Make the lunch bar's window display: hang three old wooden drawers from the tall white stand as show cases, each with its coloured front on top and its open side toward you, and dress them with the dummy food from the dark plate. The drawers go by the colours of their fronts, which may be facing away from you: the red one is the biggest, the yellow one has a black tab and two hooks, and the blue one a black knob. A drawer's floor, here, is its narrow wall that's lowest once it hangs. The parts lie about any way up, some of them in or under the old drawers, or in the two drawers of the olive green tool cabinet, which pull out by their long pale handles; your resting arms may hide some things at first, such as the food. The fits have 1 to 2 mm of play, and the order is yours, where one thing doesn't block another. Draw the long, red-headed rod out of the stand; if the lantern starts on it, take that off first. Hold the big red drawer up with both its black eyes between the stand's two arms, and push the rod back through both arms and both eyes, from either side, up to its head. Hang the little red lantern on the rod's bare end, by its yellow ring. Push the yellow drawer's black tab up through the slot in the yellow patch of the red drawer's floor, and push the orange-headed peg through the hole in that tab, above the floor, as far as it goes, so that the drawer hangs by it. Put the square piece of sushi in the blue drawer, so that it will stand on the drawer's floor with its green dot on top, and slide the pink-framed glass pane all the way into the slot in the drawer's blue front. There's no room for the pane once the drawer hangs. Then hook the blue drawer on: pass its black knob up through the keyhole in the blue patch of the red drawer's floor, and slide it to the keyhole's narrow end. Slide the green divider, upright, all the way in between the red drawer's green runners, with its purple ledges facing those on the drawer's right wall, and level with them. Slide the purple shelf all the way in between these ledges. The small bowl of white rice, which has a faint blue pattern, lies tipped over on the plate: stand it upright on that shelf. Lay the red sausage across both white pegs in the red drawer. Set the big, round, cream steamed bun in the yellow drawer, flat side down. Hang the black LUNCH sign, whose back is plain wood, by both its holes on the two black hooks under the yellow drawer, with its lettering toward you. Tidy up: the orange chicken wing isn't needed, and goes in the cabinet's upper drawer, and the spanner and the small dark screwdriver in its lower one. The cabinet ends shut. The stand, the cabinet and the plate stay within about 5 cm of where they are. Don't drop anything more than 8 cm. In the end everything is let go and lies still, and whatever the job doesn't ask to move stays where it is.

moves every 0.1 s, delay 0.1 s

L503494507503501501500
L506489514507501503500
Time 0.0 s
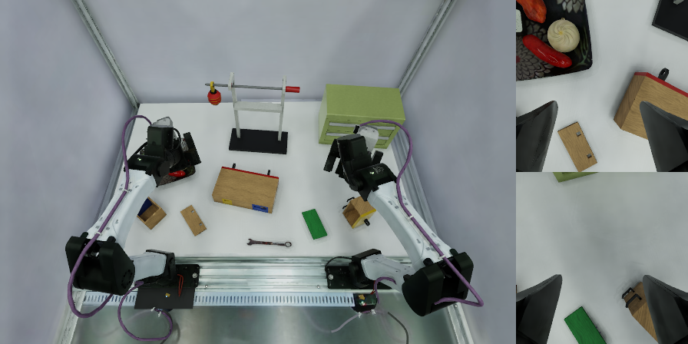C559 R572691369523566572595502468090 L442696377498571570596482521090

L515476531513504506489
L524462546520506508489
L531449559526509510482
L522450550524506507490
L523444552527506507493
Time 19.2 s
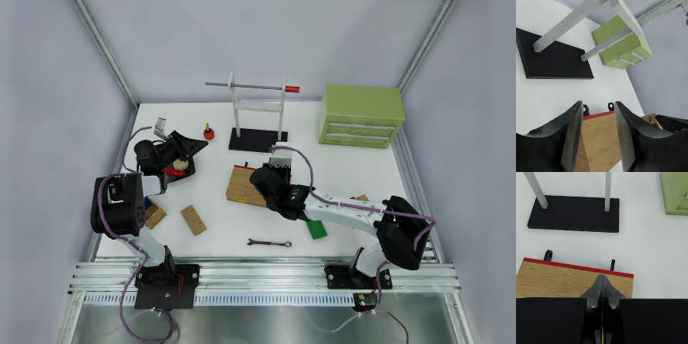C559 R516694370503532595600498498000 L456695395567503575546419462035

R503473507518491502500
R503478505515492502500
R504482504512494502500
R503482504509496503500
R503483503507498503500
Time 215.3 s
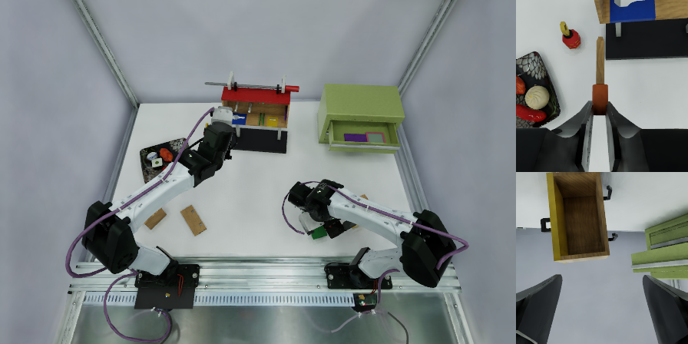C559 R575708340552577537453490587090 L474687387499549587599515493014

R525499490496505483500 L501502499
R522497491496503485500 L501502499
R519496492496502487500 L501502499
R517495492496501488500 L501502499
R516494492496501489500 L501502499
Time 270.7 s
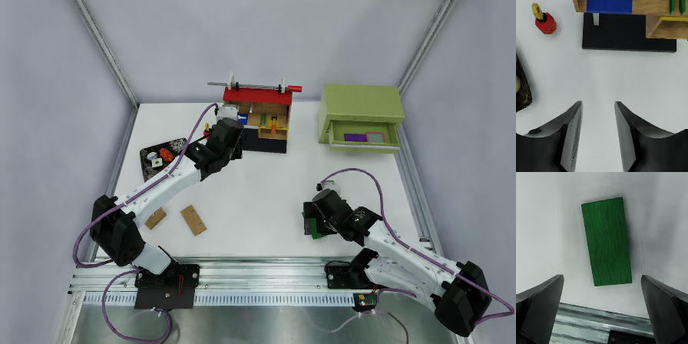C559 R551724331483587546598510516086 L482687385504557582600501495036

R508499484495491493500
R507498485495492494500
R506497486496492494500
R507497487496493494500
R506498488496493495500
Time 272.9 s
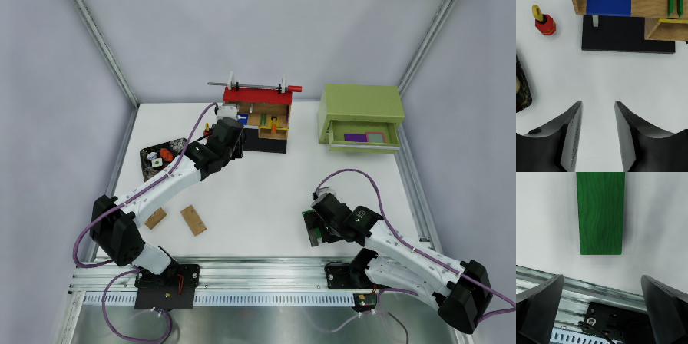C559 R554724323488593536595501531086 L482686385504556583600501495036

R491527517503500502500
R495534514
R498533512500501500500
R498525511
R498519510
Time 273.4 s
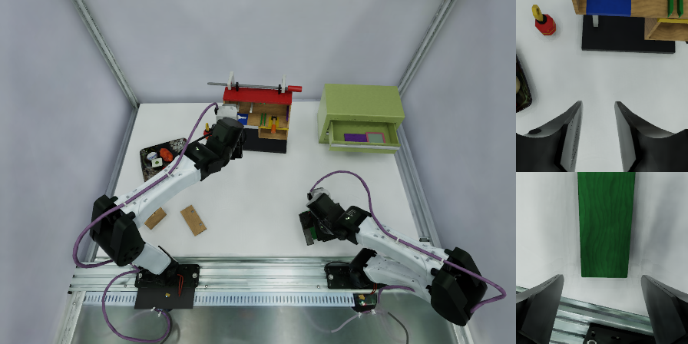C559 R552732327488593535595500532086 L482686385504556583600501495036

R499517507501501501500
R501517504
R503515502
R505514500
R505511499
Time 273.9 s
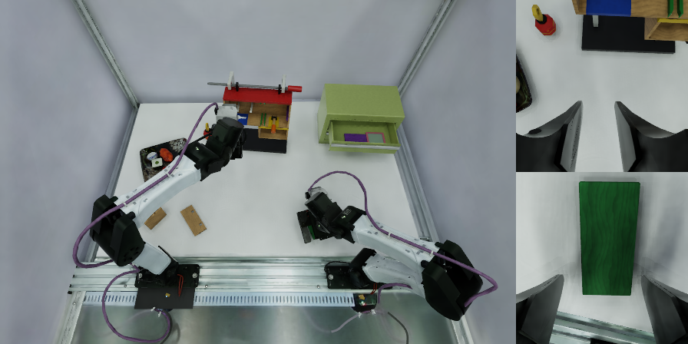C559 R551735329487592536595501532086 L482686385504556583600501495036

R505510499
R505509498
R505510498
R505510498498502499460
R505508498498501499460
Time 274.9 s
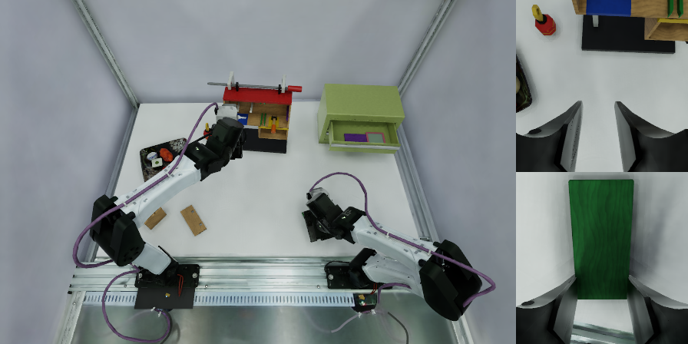C559 R552737329488592537595500531052 L482686385504556583600501495036

R502498496498501499490
R502489496
R503480495
R502475496
R500472499
R498473501
R500477500
R500477501501501501490
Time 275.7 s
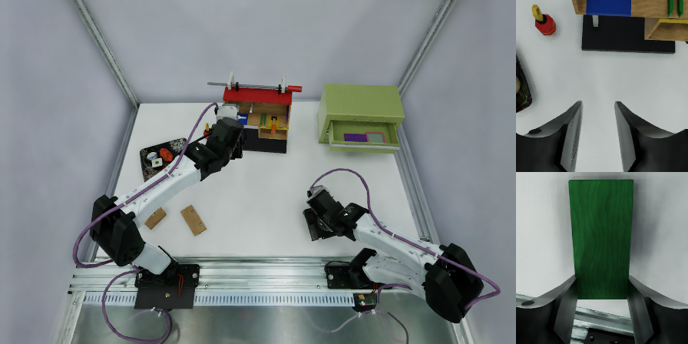C559 R552732328489593534595500531052 L482686385504556583600501495036

R499476502
R498479503
R498483503
R499487502
R500489502
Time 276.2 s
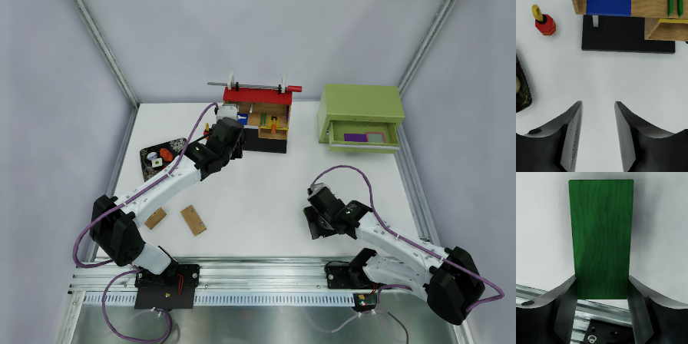C559 R552728328489593534595500531052 L482686385504556583600501495036

R499489502
R499488503
R498489503
R499493502
R501497501
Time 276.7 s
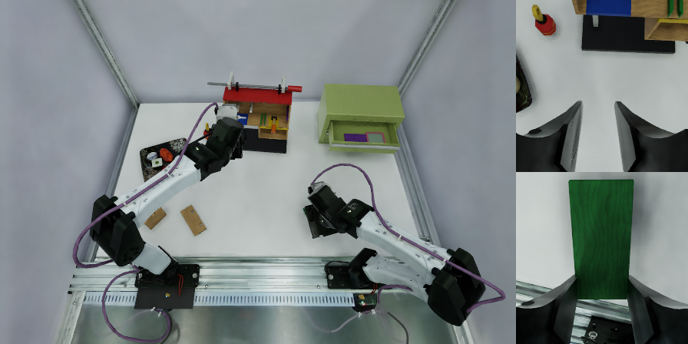C559 R552726329488593535595501531052 L482686385504556583600501495036

hold
hold
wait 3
R499499503503498498490 L499503496496498499500
R498497504504496496490 L499506493493496497500
R494493507507491491490 L500507488487493494500
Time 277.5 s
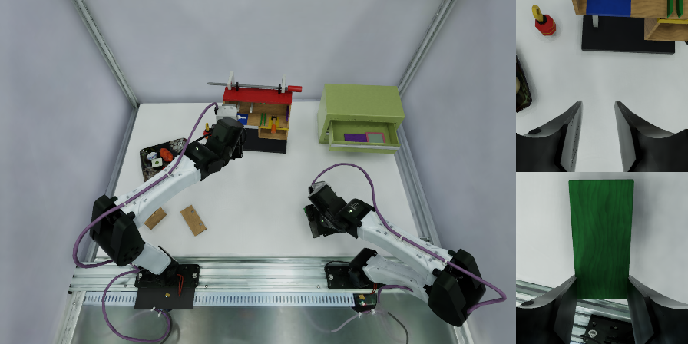C559 R552725329489593535595500531052 L483686385504556583600500495036

R489488510510487487490 L501512483481490492500
R485486512511483484490 L502515480476488490500
R486485513512481482490 L502518477473487489500
R488485514513481481490 L501519475471486488500
R489485514513480480490 L500519474470486488500
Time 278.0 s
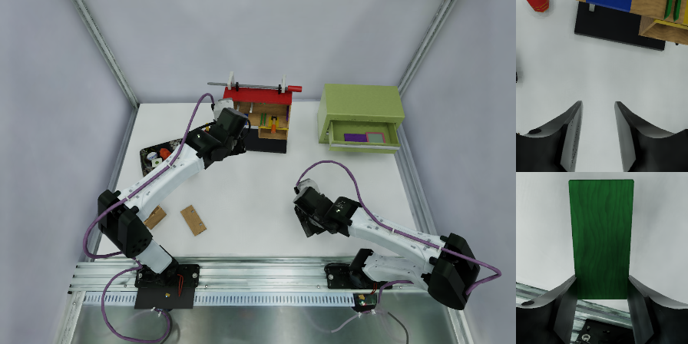C559 R546721331493590544588485545051 L485683384502568574599488508036

R489485514513480480490 L500518473470486487500
R489484514513480479490 L500517471470486487500
R488483514513479479490 L501516470469486487500
R487483514514479479490 L502514470469486487500
R487483514514479479490 L503513471469486487500
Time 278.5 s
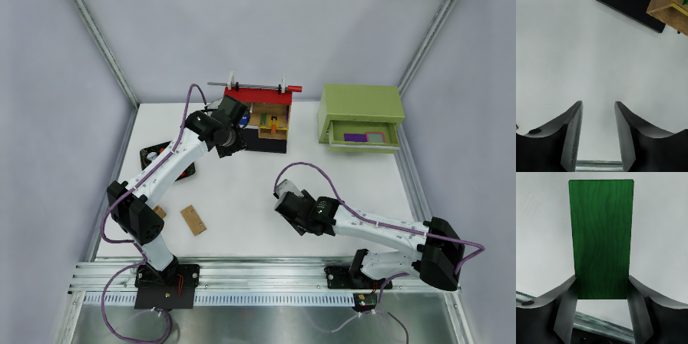C559 R539716335498584555570462560051 L486685380504584554593476529036

R487483514514479479490 L503513470469486487500
R486482515514479479490 L504512469469486487500
R485481515515479479490 L504511469469486486500
R483481515515479479490 L505509470469486486500
R481480515516479480490 L506508470469486486500
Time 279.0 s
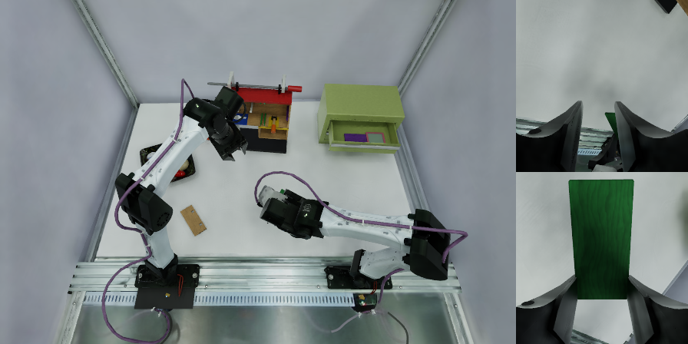C559 R534711338501575566544441568051 L488686376511594532582473550036

R479479516516478481490 L507506471469486486500
R478479516516478481490 L507505471469486485500
R477478516516478481490 L507504471469485485500
R476478515516479481490 L507503472469485485500
R475478515516479481490 L509502472469485485500
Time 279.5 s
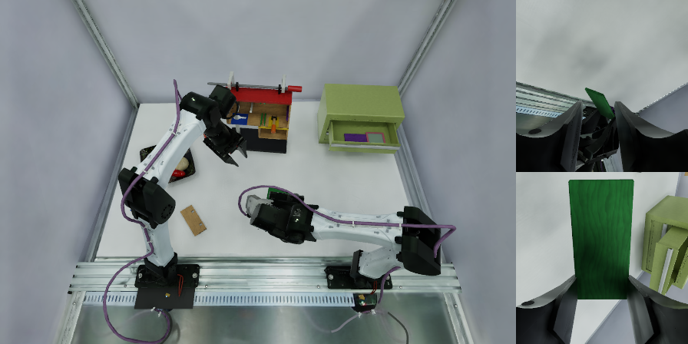C559 R528706342497565576513425565051 L489687372524596511567475570036

R475477514516478481490 L509503472468486484500
R474477514516478482490 L509505471467486484500
R473477513516478482490 L508507470466486485500
R474478512516479482490 L508506470466486485500
R477482511515480482490 L508502472468486485500
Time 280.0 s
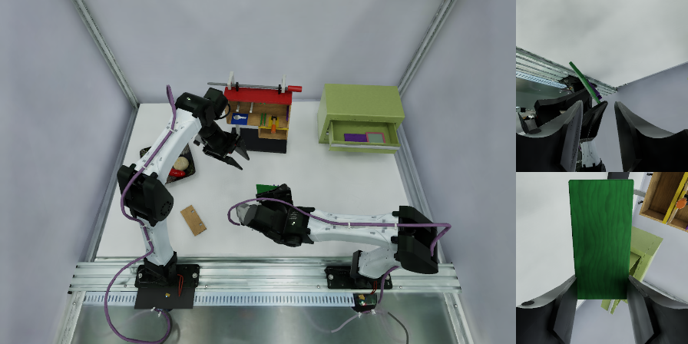C559 R520700346489555583483417553051 L492687368540592494551484584036

R483488508512485485490 L507499476473489487500
R487492507511486486490 L506496478475489487500
R490495505510488487490 L506493479477490487500
R491497504509489487490 L506495479478490488500
R493497503508492490490 L505492480481492489500
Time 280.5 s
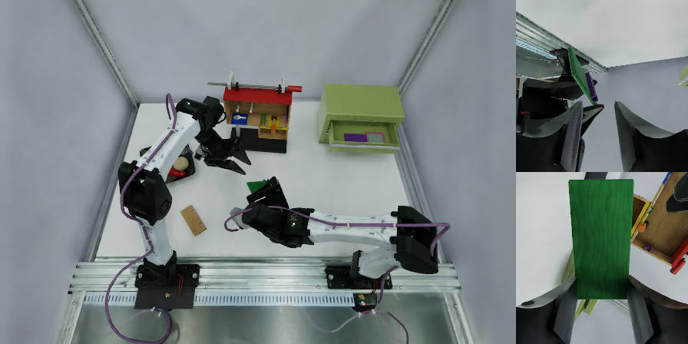C559 R515695349481547586463415538051 L493690364551584480539498592036

R495497503506494493490 L505490480481491488500
R498500502505495494490 L504488478479489487500
R500503501504497495490 L502488479481490488500
R501504500503498496490 L502488481483492490500
R501504499502498497490 L502488483485494491500
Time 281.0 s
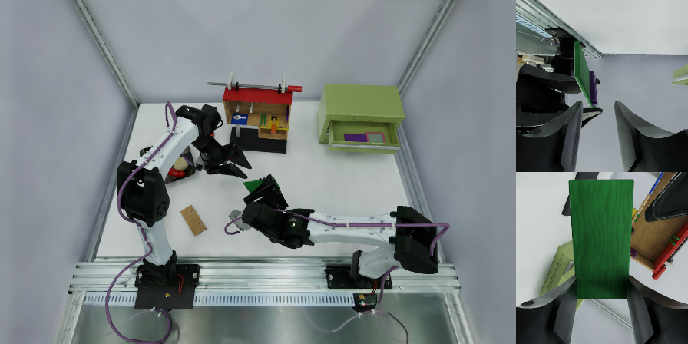C559 R513693350478544587455416531051 L494692361559576473531509595036

R502504499502499498490 L501489483487495492500
R502504499 L500490484488496493500
R502504499 L499489485490497494500
L500488486491497495500
L499488486491497495500
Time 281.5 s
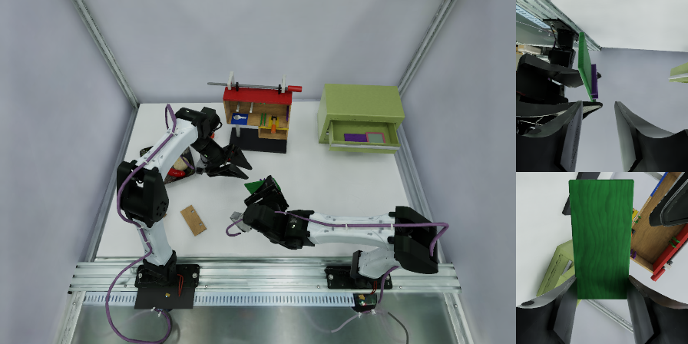C559 R513695350478544587453417530051 L495692361562573472529512595036

R500498500 L499488486491497495500
L499489487492498495500
L500492489493499497500
L501496492494500498500
L501499496496500499500
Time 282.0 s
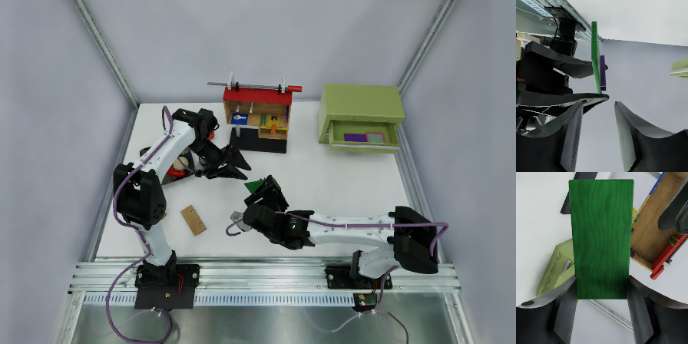C559 R513694351478543588453417529051 L494689358566569470527516595036

L501501498
L500502499
L500503500
L500502501
L500502501
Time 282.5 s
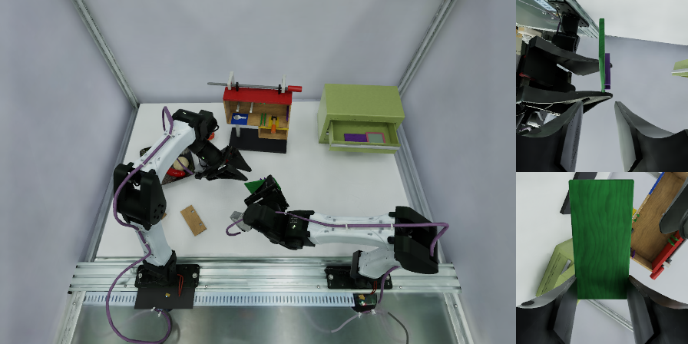C559 R513694351478543588453416529051 L495688357567567468527519594036

L500502501
L500502501
L500502501
L500502501
L500502501
L503503501
L506505500
L510509499
L514513499500499501500
L517514496
L518513496
L514508498
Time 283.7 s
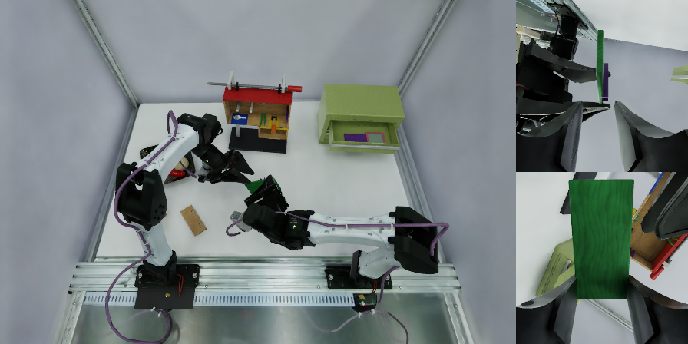C559 R513694351478543588453417529051 L497693356566567466526522594036

L512505499503499499500
L510502499503499499500
L510502497503500499500
L510500497503500499500
L510500496503500499500
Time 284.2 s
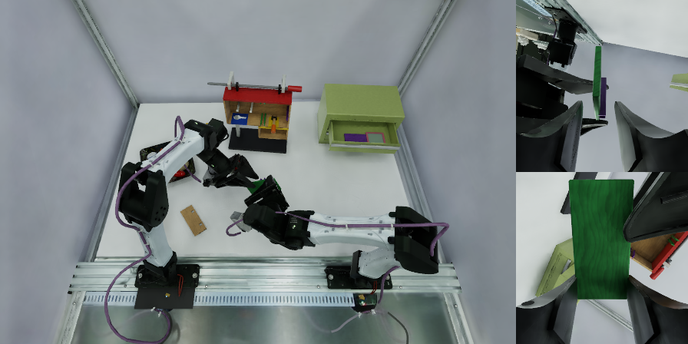C559 R513694351478543588453417529051 L500697355566567466525523594036

L508499497503500499500
L507498496503501499500
L507497497503501498500
L505496497503501499500
L505496497503501499500
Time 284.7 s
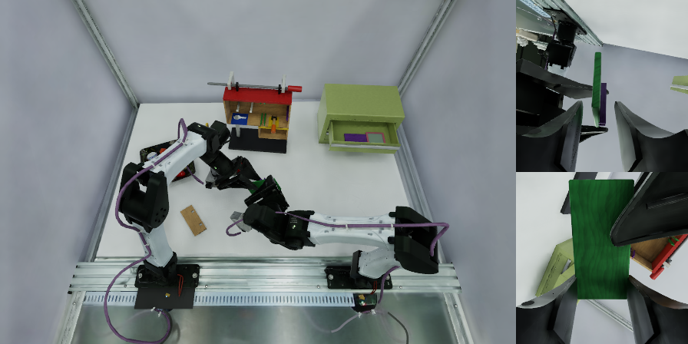C559 R513694351478543588453417529051 L502699354566567466525523594036

L504495498503501499500
L504495498503501498500
L503495498503501498464
L504495498503501499464
L503494498503501499476
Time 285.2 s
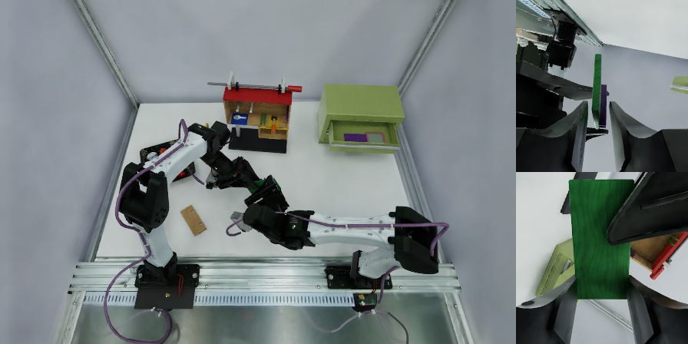C559 R514694351478543588453417529052 L502699354566567466525523594015

L503496500
L502496500
R498501500 L502497500
R498502499 L502497500
R498502500 L502498500
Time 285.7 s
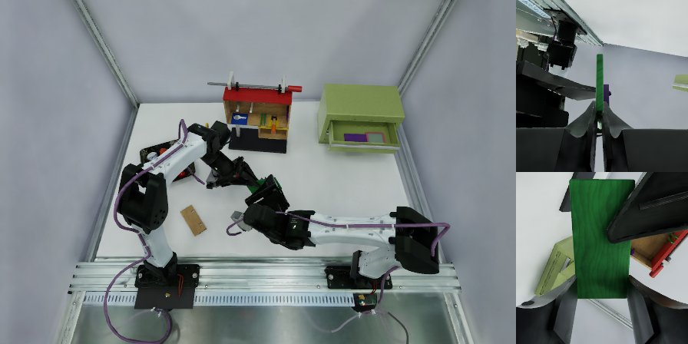C559 R514694351479542588453417528052 L503698353566568467525521594005

R498502500 L501498500
R498502500 L501498500
R498502500 L501498500
R498502499 L501498500
R498502500 L501498500
R498502500 L501498500
R498502500 L501498500
hold
R499502500 L501498500
hold
hold
hold
L501498500
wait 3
R499501500500500500514
R499501500500500500512
R499501500500500500511
R503499501 L498501502
R506496501502503498500 L494505505498497501496
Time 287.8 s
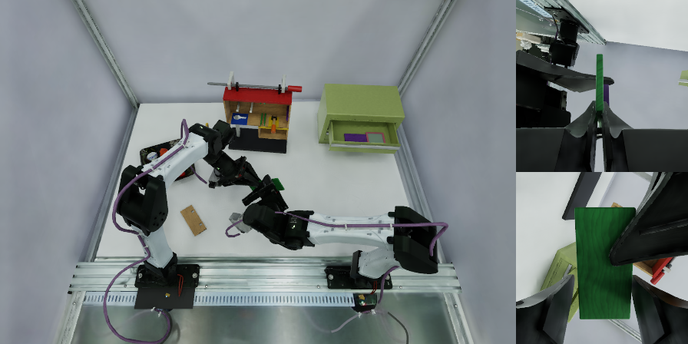C559 R512695350475544586453417529063 L505696352566568467528518594005

R507496501502503498500 L494507504497497501496
R507496501502503498500 L495507503497498501496
R507495499502503498500 L496507503497498501496
R508495497502503498500 L496507501497499501496
R509494492501503498500 L497507501497499501496
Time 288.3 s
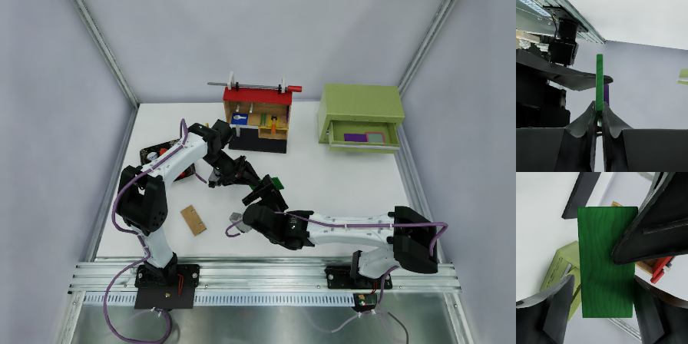C559 R512695350476544587453417529063 L504696353566568468528518594005

R511493488501503498500 L497507501497499501496
R513490484500502498500 L497506501
R514488482 L498504502
R514486482 L499503503
R512488486 L500502502
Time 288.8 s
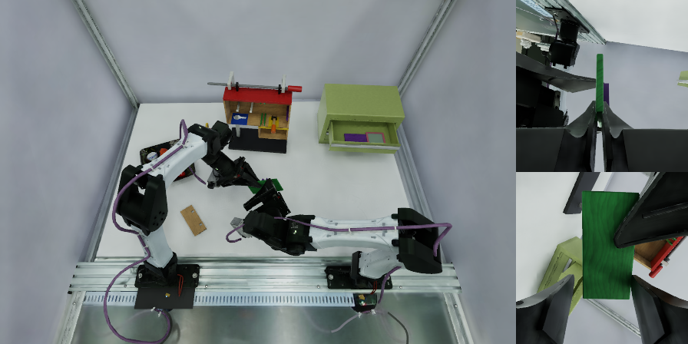C559 R514694346477543587452417528063 L503697353566567467527519594005

R509485485 L502501500
R505479484501501503500 L504501497
R503478487502501504500 L504500496
R503481493502501504500 L503500497
R505484499502503503500 L502499498
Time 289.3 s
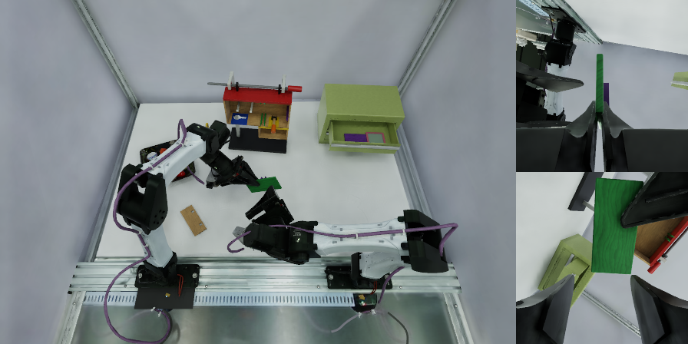C559 R515693339477545586450419529063 L502697354567567468525521595005

R503486501501503503500 L502500498
R502486501501502503500 L502500498
R501487501501501503500 L502499498
R501489501501501503500
R502492501
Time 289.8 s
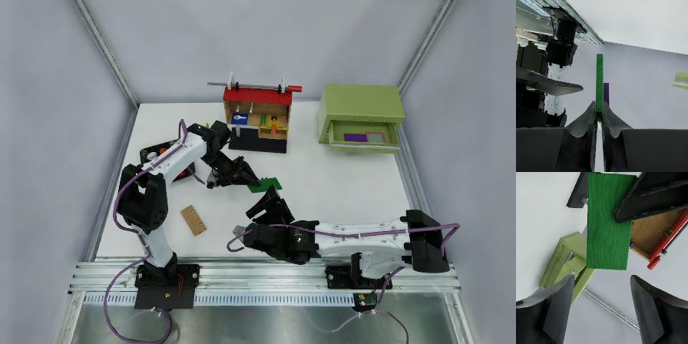C559 R516690339478544587451418529063 L503697353566567467526521594005

R501495501
R501498501
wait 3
L499500502503501503496
L498501503506502505496
L497500507512505509496
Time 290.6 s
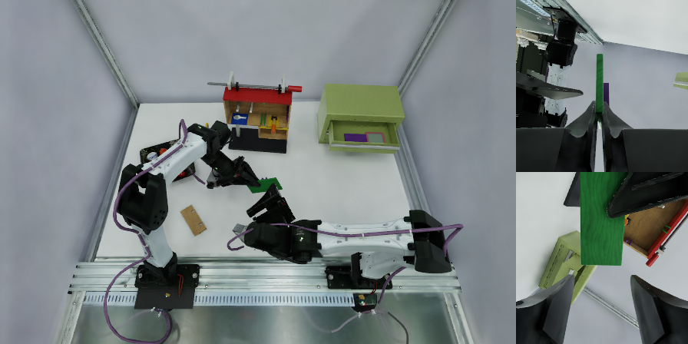C559 R516689339477543587453417529063 L503697353566567467526520594005

L496500512517508513496
R505501504498500499500 L495500515521510516496
R510501509496500498500 L493502516523510518496
R521500518493500499500 L490504514521509518496
R528501525491500498500 L489505513520509518496
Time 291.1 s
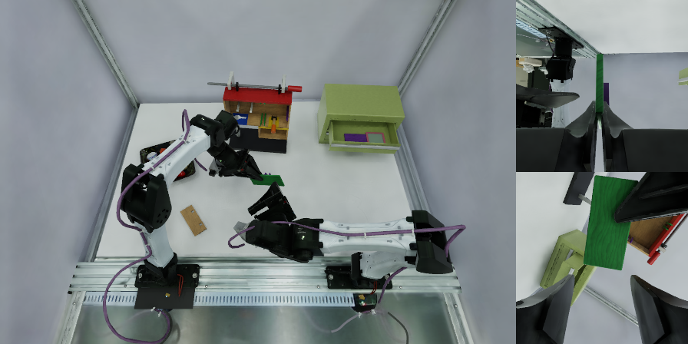C559 R518688341478543588455416530063 L505694358557578476533504594005

R530504525489499497500 L489505514518508517496
R530510525488499496500 L490505514517507516496
R527517524486498495500 L490504514517507515496
R527520525484498495500 L490503514517507515496
R517519516487496495500 L490503512514505513496
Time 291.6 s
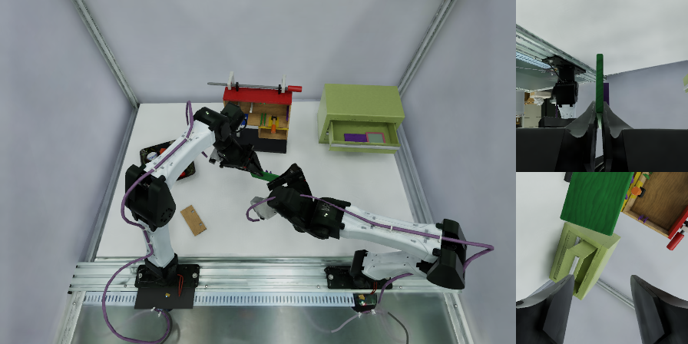C559 R532683353484550585462417541063 L505693362545588488541492591005

R515518516486496497500 L490503513514505513496
R515516518485497499500 L490503514515505513496
R520515525483500501500 L491501516517506514496
R515510521487500501500 L492501514515505512496
R510512521486498501500 L491500515515505512496
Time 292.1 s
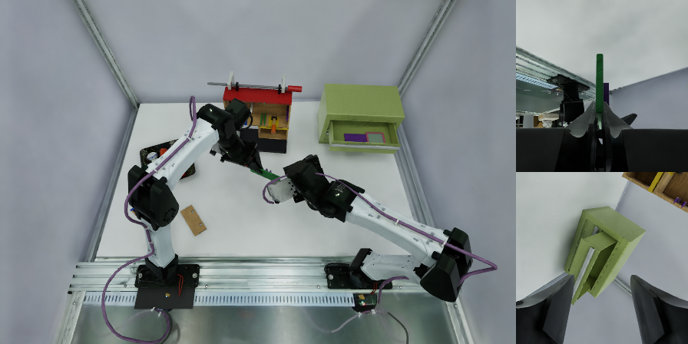C559 R544686363492561578466424556063 L505692364536593497548484586005

R511517521484498501500 L490500516516505512496
R517518527482500502500 L490499519518506513496
R514515523485500502500 L491499517516505512496
R512515521485499502500 L492498518516505512496
R512515522485500502500 L492498519516505513496
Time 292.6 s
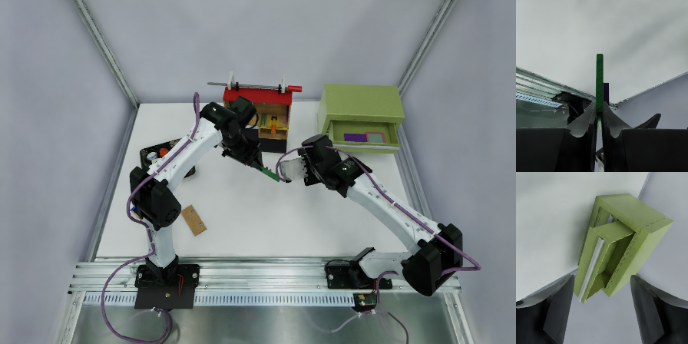C559 R554688373497572570474432569063 L504691367528596508556477580005

R518514527484502503500 L492497520518505513496
R516514524486502503500 L491497517516505512496
R515516522485501503500 L490497518517504512496
R515516522484500503500 L491494521518505512496
R518516527483502504500 L493492523520505512496
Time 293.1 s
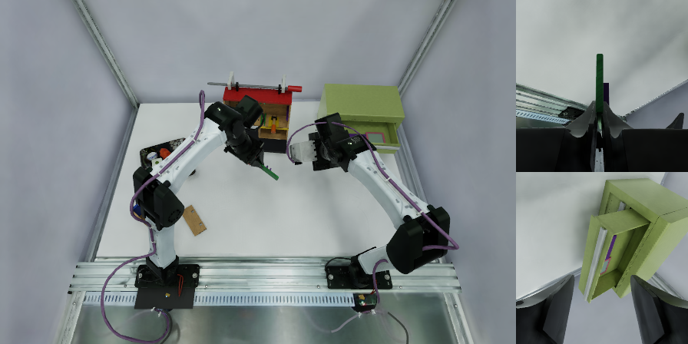C559 R563689383502580560482441579063 L504690369520597517563474573005

R516516522485501503500 L494491522519504510496
R516518520484501504500 L494492523519504511496
R516518519483501504500 L494492525520504511496
R520517525482502505500 L494489527522505511496
R516518519484502505500 L495490525520504510496
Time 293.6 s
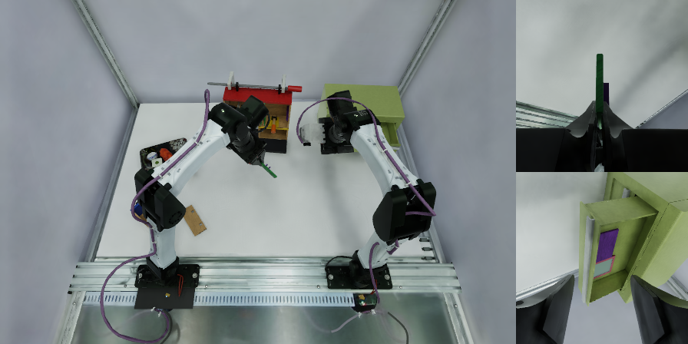C559 R573690395505587548491452587063 L505689371514595528571471565005

R518522515482502505500 L495488526521504510496
R518522513480502506500 L494486528522504511496
R518519517479503507500 L494485528523505511496
R518520519482503506500 L495483530527506513496
R516522514484502506500 L495481533530507514496
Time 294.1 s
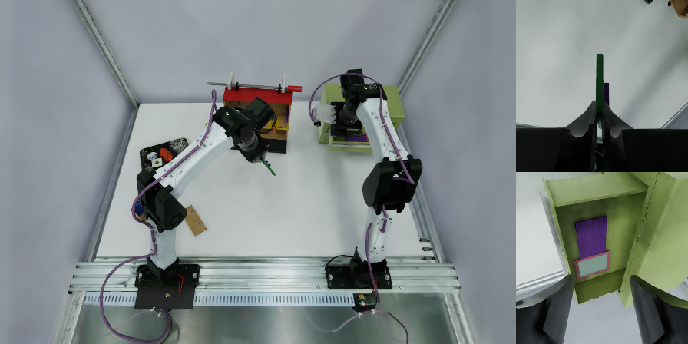C559 R583691407507593536502464593063 L505688375509591541578469554005

R505519502487499505500 L494479533532507516496
R497515495490497505500 L492477533533507516496
R492513490491496505500 L491470534534507515496
R491512492493496505500 L490464534535507514496
R491511496495496504500 L491460534536507514496
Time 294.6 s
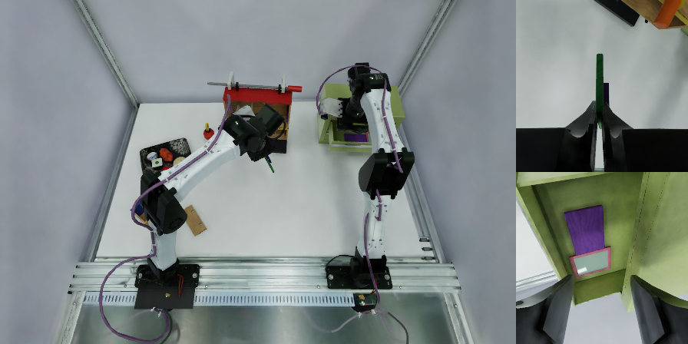C559 R589693411508596528507471596063 L508689381503580560590472534005

R491512497495496504500 L491459533537506513496
R492512498496496504500 L492458532537506513496
R494511498496497503500 L492457532537505513496
R496508499497498502500 L493454532537505512496
R498506499 L493452531537504511496
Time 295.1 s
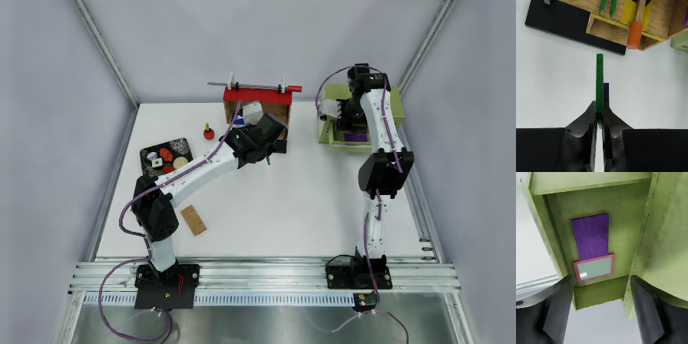C559 R587695410503597525505474597063 L508687387503561579597480511005

R500503499 L491452529536503510496
L490451526534502508496
R501497501 L489452523530500506496
R501496501 L488453521529500506496
R501496501 L487455519529500506496
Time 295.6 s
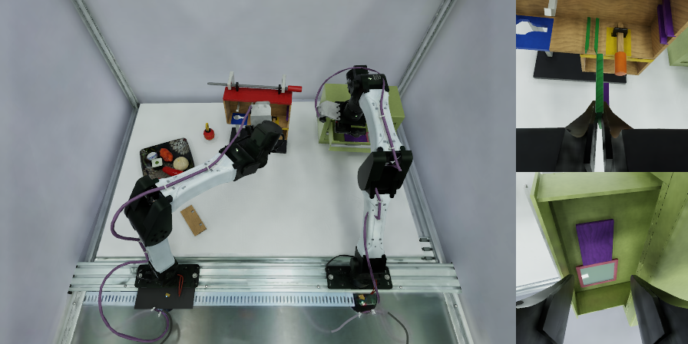C559 R586697409502597523504477597063 L509684394508539592600494494005

R501496501 L486459515524498504496
R501497501 L485463512520496502496
R501498501 L484464510516495499496
L483469507513494498496
L483473505511493498496
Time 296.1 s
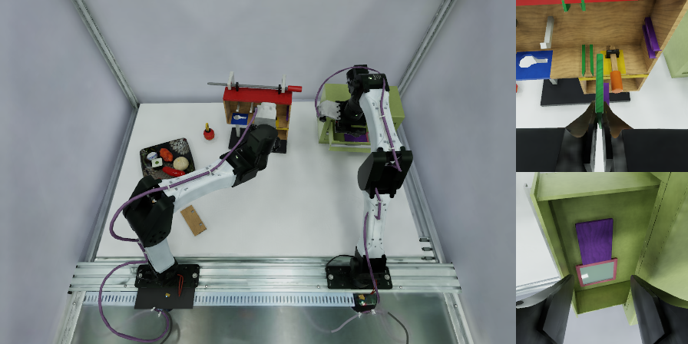C559 R586696410502597523504477597063 L510682397513526596599503486005

L484471504510493497496
L484471504509493496496
L483473504508492496496
L483474503508492496496
L485475503507493496496
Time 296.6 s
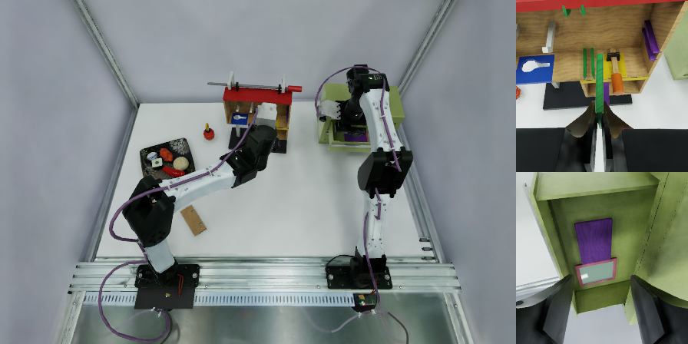C559 R586696410502597524504476597063 L510680397513523597599505486005

L488481503506494496496
L492490503503496498496
L495500503
L497506502
L499507501
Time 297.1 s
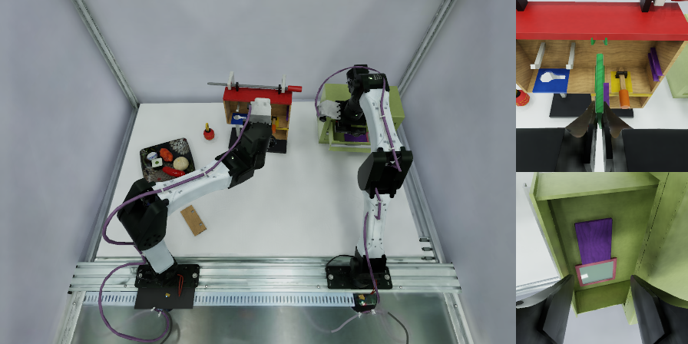C559 R586696410502597524504476597063 L507673398508515599600501492005

L501506500
L502505500
L502505500
L502505500
L502505500
L502505500
L502504500
L502505499
L501505499500502502496
